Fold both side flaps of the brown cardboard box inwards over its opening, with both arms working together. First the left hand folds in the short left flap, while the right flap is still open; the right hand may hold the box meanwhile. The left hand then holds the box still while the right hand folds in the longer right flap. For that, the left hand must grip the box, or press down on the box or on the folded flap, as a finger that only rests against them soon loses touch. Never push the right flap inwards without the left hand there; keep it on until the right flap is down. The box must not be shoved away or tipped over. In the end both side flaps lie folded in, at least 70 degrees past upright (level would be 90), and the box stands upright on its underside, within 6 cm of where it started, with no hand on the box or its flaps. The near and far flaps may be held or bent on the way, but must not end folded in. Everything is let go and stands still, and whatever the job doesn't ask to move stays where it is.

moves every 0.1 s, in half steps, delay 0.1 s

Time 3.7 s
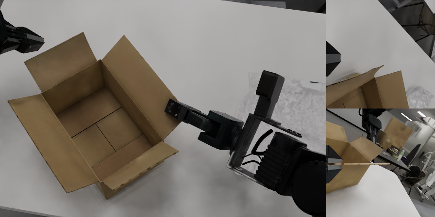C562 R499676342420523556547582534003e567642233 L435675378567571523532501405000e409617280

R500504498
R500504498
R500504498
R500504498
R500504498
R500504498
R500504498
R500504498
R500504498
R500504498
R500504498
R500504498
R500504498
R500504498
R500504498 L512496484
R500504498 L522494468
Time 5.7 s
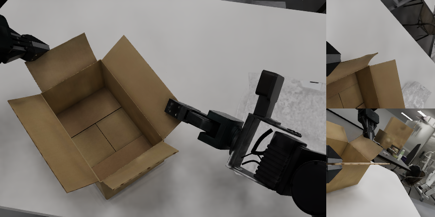C562 R499676342420523556547582534003e567642233 L440671370566571525534501406000e400621270

L540496443
L540502443
L536518446
L535532448
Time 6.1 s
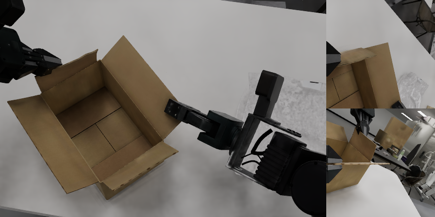C562 R499676342420523556547582534003e567642233 L448670359566571525534502406000e394623261

L528542457
L523546466
L515538478
L510530484
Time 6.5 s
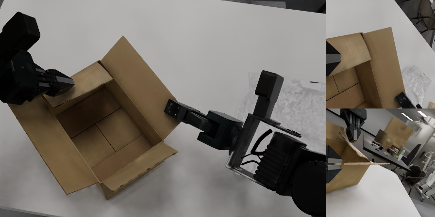C562 R499676342420523556547582534003e567642233 L452676354567570525533502406000e393626257

L504524489
L502522490
L503516491
L501512494
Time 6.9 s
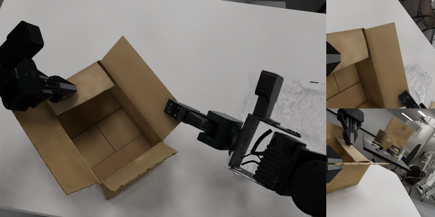C562 R499676342420523556547582534003e567642233 L453679352567570524533501406000e394627256

L501510496
L501510494
L501510494
L501510494
L501508496
L501508496
L501508496
L501508496
L501506496
L501506494
L501506494
L501506496
L501506496
L501506494
R502502500500500500522 L501510492
R502502500500500500522 L501514492
